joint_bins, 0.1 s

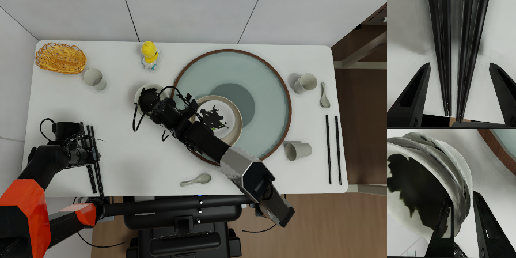R joints 53 130 -107 29 -7 99, 341 76 79, 49 41 -77, -59 -50 -63, 18. L joints -1 92 -47 43 0 -14, 188 332 28, 3 0 -100, 25 -97 1, 61. Camera 150 7 853, 17 -5 -98, -1 -100 5

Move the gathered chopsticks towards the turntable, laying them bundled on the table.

123 121 136 127 131 123 0 128 128 128 128 128 128 178
